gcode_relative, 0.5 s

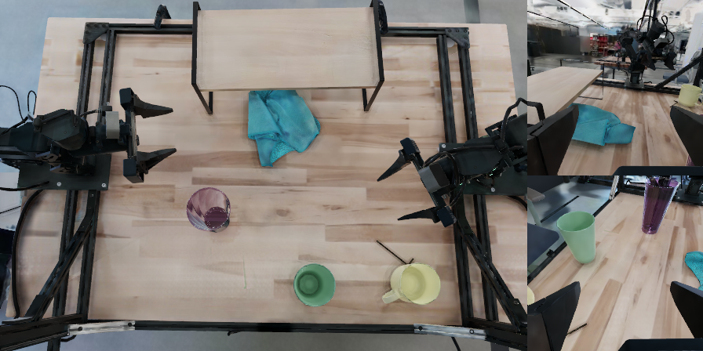R -104 -228 180, -34 79 -51, 92 39 0, 80. L 23 217 204, 15 -99 0, -99 -15 6, 80. Camera -263 23 1019, 23 0 -97, 1 -100 0

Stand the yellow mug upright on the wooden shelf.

T1 G91 G1 X-81.6 Y-27.8 Z-26.8 A-21.6 B-8.8 C20.1 S79.8
